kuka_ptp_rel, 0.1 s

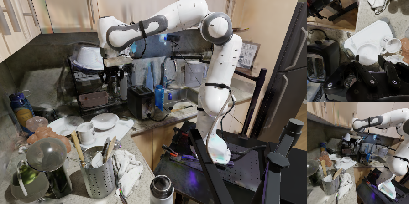R joints 21 -7 -5 -115 -3 110 43, 509 135 486, 2 -3 -100, 45 89 -2, 54. Camera -67 775 818, 40 -79 -46, -89 -45 0

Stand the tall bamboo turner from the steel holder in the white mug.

PTP_REL {A1 1.26, A2 0.97, A3 1.47, A4 1.60, A5 -0.09, A6 0.05, A7 -1.30}
GRIP(54.6)
